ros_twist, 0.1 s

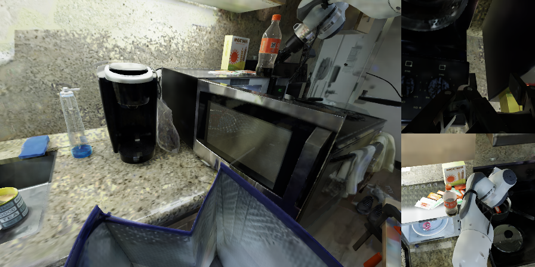R 750 -370 323, 62 2 -78, -2 100 1, 44. Camera 338 583 365, 61 -66 -43, -71 -70 7

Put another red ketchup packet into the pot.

twist: {linear: {x: 0.028, y: 0.124, z: 0.026}, angular: {x: 0.05, y: -0.22, z: 0.16}}
gripper: {position: 0.044}
